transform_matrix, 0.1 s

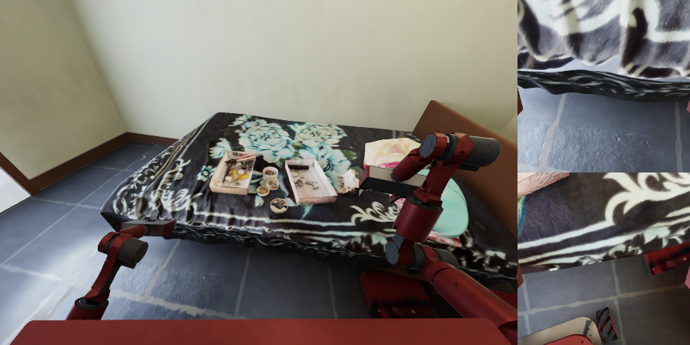R 540 -425 268, 38 -14 -91, -35 -94 0, 92. L 576 421 71, 74 1 -67, -1 -100 -3, 92. Base. Camera 88 2 720, 79 0 -61, 0 -100 0
right matrix: 0.858 -0.347 0.379 0.540 -0.317 -0.938 -0.141 -0.425 0.404 0.001 -0.915 0.268; gripper: 0.092
left matrix: 0.668 -0.015 0.744 0.576 -0.035 -0.999 0.012 0.421 0.743 -0.035 -0.668 0.071; gripper: 0.092
base: 0.000 0.000 0.000

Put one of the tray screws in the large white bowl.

right matrix: 0.858 -0.347 0.378 0.540 -0.317 -0.938 -0.140 -0.425 0.404 0.000 -0.915 0.268
left matrix: 0.668 -0.014 0.744 0.576 -0.035 -0.999 0.012 0.421 0.743 -0.034 -0.668 0.071
base: 0.010 0.002 0.009
